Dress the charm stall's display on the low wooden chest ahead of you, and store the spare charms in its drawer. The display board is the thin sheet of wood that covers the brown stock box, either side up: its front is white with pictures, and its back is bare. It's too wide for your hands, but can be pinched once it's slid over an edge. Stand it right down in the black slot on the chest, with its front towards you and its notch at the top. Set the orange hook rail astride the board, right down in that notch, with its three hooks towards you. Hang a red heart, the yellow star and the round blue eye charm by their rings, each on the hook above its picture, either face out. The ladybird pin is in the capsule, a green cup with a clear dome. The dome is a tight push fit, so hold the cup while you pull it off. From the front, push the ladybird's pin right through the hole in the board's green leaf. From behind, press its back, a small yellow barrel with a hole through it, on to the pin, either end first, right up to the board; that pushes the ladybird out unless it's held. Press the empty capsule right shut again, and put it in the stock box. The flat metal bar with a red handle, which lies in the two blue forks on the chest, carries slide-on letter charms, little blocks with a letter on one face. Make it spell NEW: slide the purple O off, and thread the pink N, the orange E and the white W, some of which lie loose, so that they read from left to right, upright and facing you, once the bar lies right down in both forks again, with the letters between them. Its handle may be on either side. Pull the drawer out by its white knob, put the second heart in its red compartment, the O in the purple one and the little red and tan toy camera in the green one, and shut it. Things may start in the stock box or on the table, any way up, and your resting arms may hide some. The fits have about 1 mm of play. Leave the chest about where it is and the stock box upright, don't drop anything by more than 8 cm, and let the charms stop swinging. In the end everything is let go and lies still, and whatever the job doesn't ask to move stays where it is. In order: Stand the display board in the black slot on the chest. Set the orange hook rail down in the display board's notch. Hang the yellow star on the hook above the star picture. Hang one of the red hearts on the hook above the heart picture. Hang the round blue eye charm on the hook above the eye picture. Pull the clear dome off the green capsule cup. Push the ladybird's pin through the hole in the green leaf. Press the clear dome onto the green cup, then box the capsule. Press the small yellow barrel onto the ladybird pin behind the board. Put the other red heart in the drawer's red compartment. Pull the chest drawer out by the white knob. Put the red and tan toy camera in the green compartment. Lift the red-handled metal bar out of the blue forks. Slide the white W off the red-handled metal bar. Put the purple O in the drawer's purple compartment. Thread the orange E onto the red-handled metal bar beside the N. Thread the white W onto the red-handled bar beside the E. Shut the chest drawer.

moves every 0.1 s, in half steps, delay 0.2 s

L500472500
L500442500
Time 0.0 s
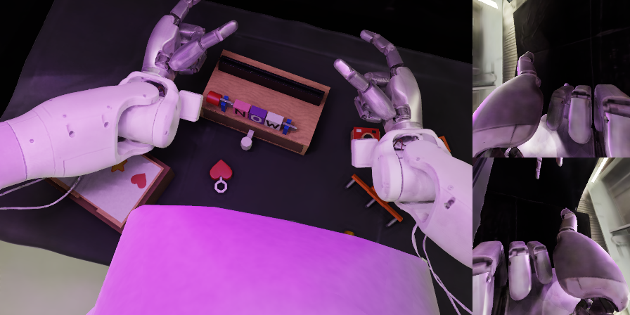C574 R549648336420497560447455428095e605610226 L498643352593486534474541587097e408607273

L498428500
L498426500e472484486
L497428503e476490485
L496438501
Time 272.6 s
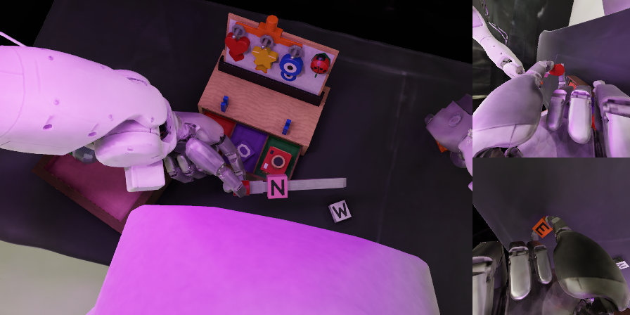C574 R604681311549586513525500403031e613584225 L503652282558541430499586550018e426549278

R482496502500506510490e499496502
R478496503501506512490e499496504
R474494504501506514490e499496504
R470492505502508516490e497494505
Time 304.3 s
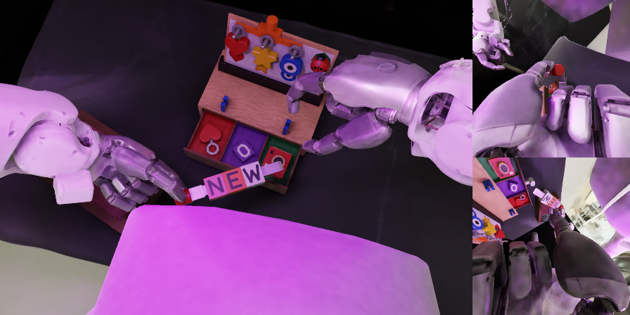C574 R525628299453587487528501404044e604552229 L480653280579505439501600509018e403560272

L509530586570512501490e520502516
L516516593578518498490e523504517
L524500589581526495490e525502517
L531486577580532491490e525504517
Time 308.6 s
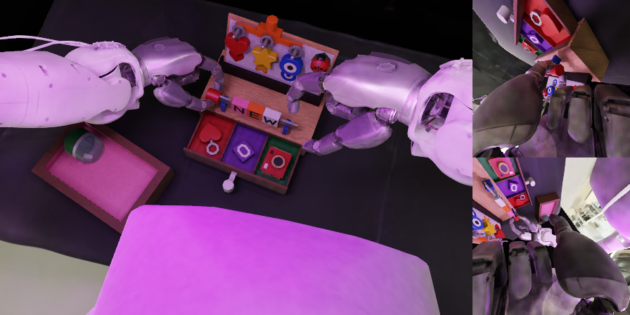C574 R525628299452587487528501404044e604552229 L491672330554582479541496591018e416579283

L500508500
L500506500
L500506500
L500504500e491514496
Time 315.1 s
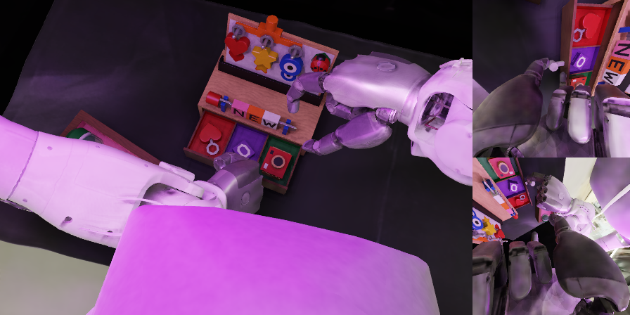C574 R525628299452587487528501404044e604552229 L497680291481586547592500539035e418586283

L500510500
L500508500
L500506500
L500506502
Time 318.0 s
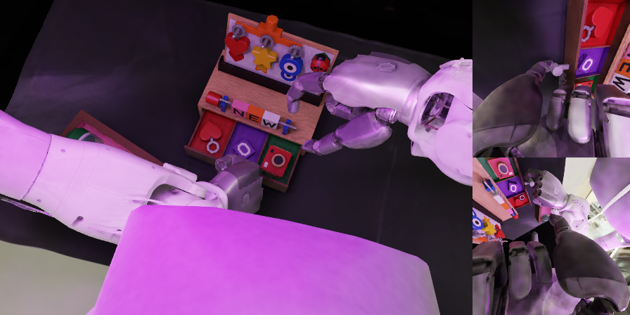C574 R525628299452587487528501404044e604552229 L498685294481586547592500538018e420589284

L506500515
L510500522
L511500526
L510500524
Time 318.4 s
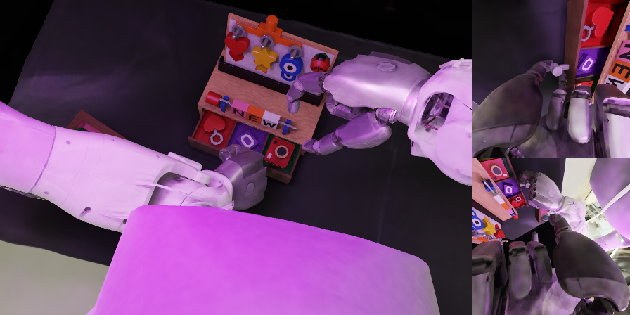C574 R525628299452587487528501404044e604552229 L500685297481586547592500538018e422588284

L509500520
L509500518
L507500519
L506500517
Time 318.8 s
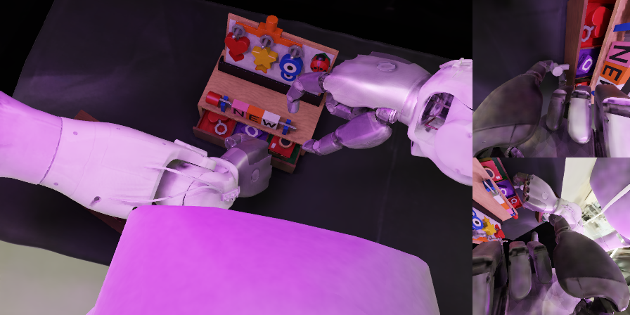C574 R525628299452587487528501404044e604552229 L502685303481586547592500538018e424588285

L506500515
L506500515e515490504
L505500513e515488504
L505498511
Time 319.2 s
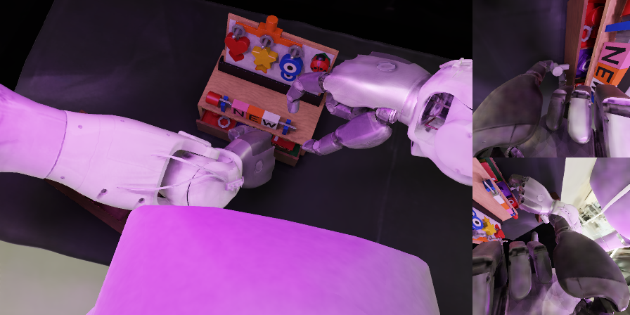C574 R525628299452587487528501404044e604552229 L503685306481586547592500538018e425588286

L504500509
L504500507
L503500505
L502500508
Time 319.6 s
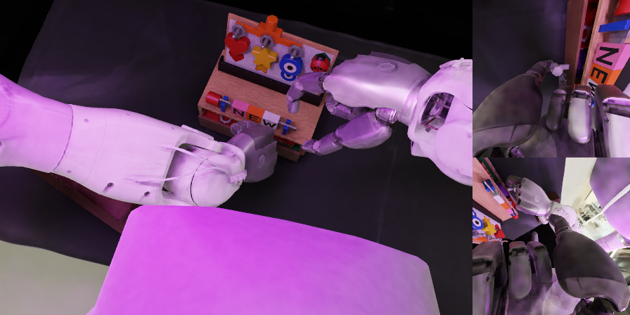C574 R525628299452587487528501404044e604552229 L504685308481586547592500538018e427586286

L504500507
L503500505
L501500506
L504500507
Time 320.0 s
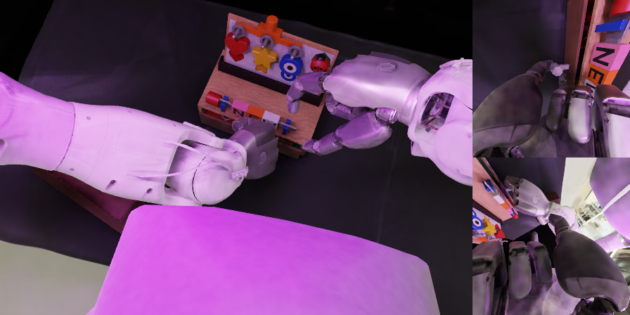C574 R525628299452587487528501404044e604552229 L505685309481586547592500538018e428586286

L504500507e511492503
L501500506e511490503
L503500505
L503500505
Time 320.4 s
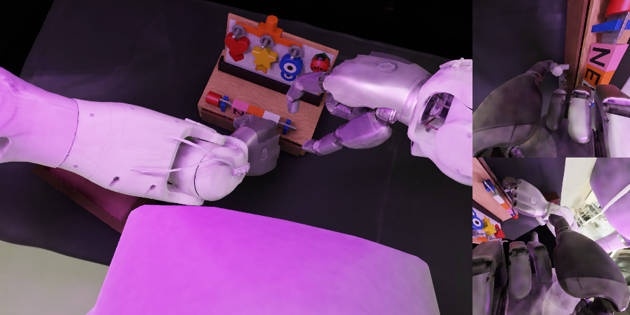C574 R525628299452587487528501404044e604552229 L505685311481586547592500538018e429586287

L501500506
L503500505
L503500505
L501500504
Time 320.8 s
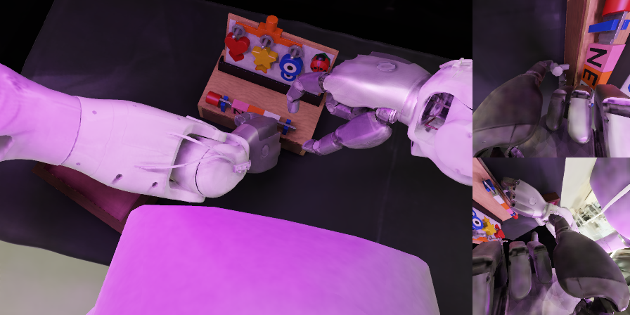C574 R525628299452587487528501404044e604552229 L506685312481586547592500538018e430585287

hold
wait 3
L500500502500500500518
L500500502500500500518
L500500502500500500515
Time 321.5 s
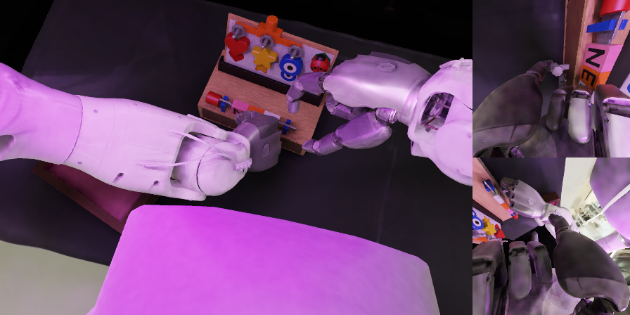C574 R525628299452587487528501404044e604552229 L506685312481586547592500538018e430585287

hold
hold
hold
hold
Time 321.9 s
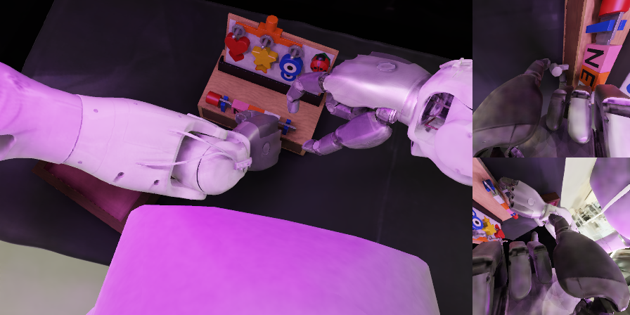C574 R525628299452587487528501404044e604552229 L506685312481586547592500538032e429583287

L508462484
L515424468
L508406482
L500402498
L499444504
L499488502
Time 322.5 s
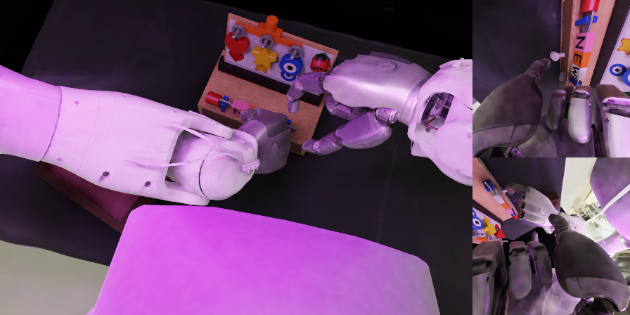C574 R525628299452587487528501404044e604552229 L508667308481587546593500538032e427577286

L500500500
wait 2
L481496515e486492495
L439482552e454474480
L395462585502498500500e421458462
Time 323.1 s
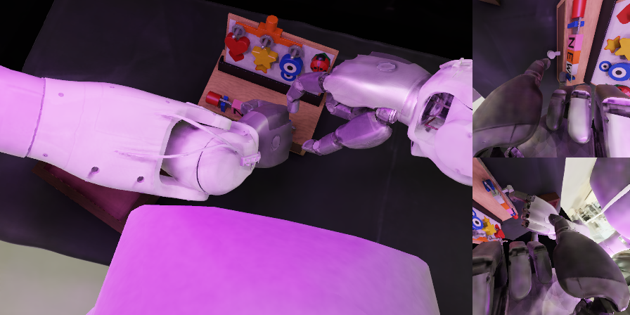C574 R525628299452587487528501404044e604552229 L506665309481587546593500538032e421572284

L373452589e407458449
L381454568e416468444
L423470537e445482462
L470488513e480494484
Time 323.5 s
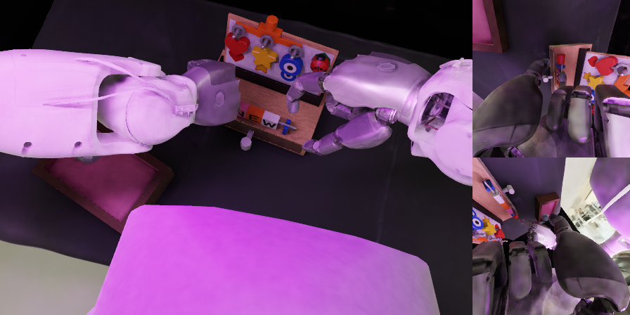C574 R525628299452587487528501404044e604552229 L485658324481586547592500538032e410566277

L495496503
hold
hold
hold
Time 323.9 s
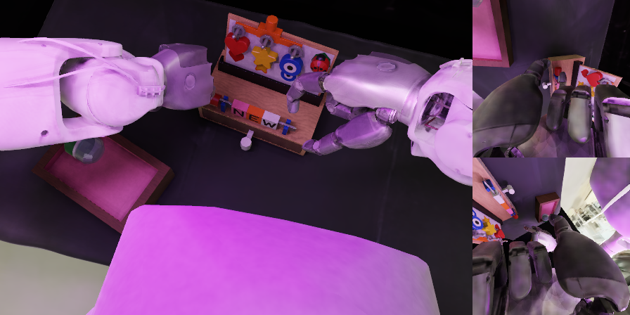C574 R525628299452587487528501404044e605552226 L478655327481586547592500539032e404564273

R522478497e513498478
R559440490e534496436
R565434486e534500430
R529468493e516502465
R506494499
hold
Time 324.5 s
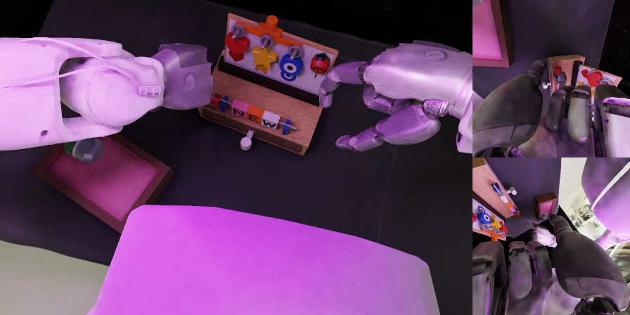C574 R535618297452587487528501404044e609552219 L478655327481586547592500539032e404564273

hold
hold
hold
hold
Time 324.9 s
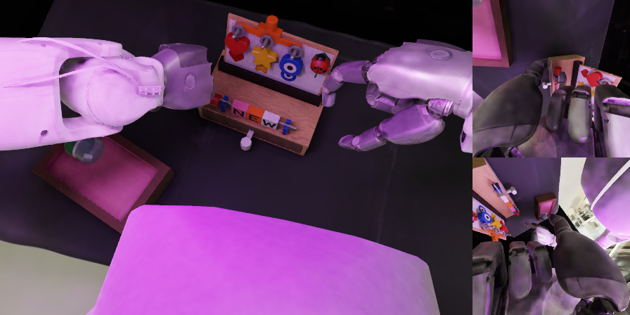C574 R535618297452587487528501404044e609552218 L478655327481586547592500539032e404564273

hold
hold
hold
hold
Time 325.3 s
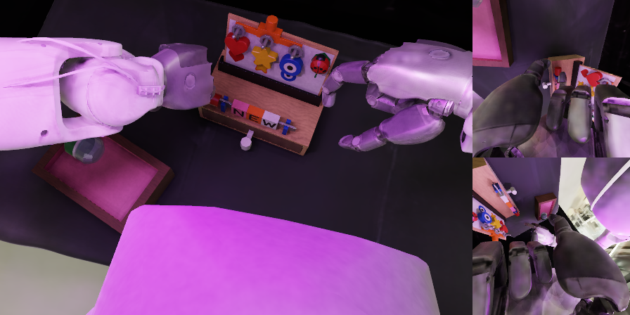C574 R535618296452587487528501404044e609552218 L478655327481586547592500539032e404564273

hold
hold
hold
hold
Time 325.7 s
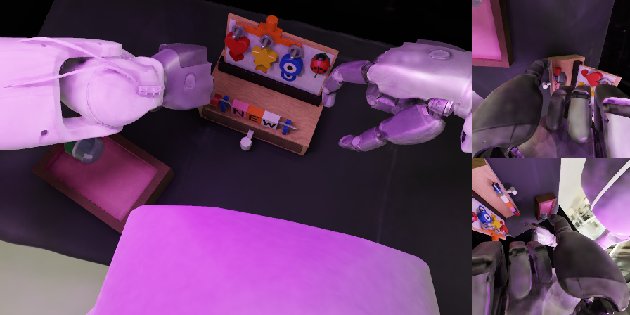C574 R535618296452587487528501404044e609552218 L478655327481586547592500539032e404564273

done
